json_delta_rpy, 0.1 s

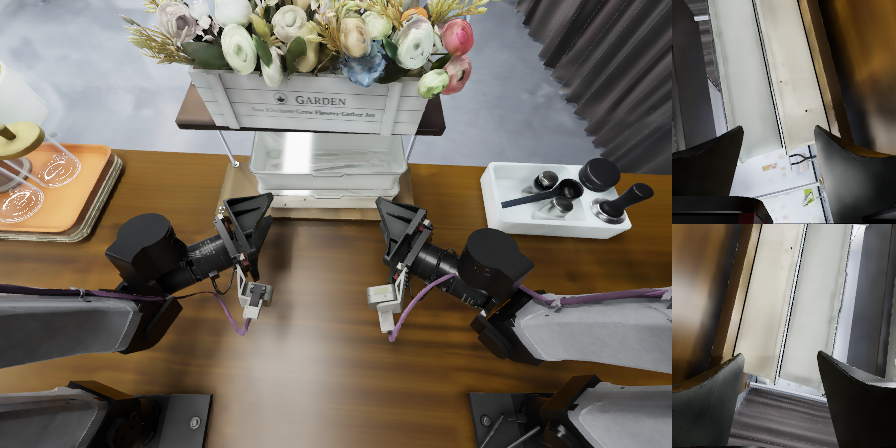R 306 -77 106, 58 79 -20, 4 21 98, 72. L 317 125 107, 52 -83 -20, -4 21 -98, 71. Camera 63 4 546, 46 0 -89, 0 -100 0

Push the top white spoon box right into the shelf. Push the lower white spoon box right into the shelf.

{"right": {"position": {"x": -12.2, "y": -5.1, "z": 7.8}, "rotation": {"roll": -0.4, "pitch": 0.4, "yaw": -0.1}, "grip": 1.00}, "left": {"position": {"x": -11.8, "y": 6.2, "z": 8.1}, "rotation": {"roll": -0.1, "pitch": 0.4, "yaw": 0.1}, "grip": 1.00}}
